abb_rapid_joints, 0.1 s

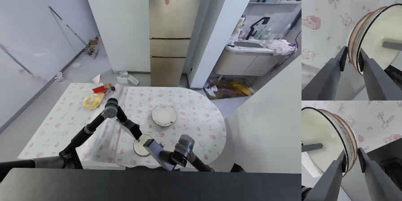R joints 111 -93 -140 -117 14 106 99, 285 11 126, 27 33 -90, -58 -70 -43, 18. L joints -105 -87 143 -118 -41 112 -33, 356 97 127, -27 -32 -91, -58 -70 42, 17. Torso joints 568. Base. Camera 144 2 775, 63 2 -78, 2 -100 -1
T_ROB_R: MoveAbsJ [110.6,-92.7,-140.3,-117.0,13.8,106.0,98.7], vmax, fine, tool0;
T_ROB_R: g_MoveTo 18.0;
T_ROB_L: MoveAbsJ [-104.6,-87.4,143.1,-118.0,-41.0,112.2,-33.3], vmax, fine, tool0;
T_ROB_L: g_MoveTo 17.1;
Set_torso [567.8];
Set_base [0.0,0.0,0.0];

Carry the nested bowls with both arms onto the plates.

T_ROB_R: g_MoveTo 12.9;
T_ROB_L: g_MoveTo 12.8;
Set_base [8.7,4.0,0.0];
